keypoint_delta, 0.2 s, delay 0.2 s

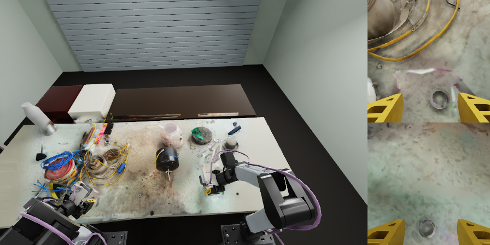R 96 813 300, -70 72 -3, -17 -12 98, 44. L -468 806 248, 23 72 66, 83 20 -51, 47. Camera 847, -1 75 67, 100 1 0

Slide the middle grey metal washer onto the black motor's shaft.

R500501497499495487497499497 L502500499501494506507499500
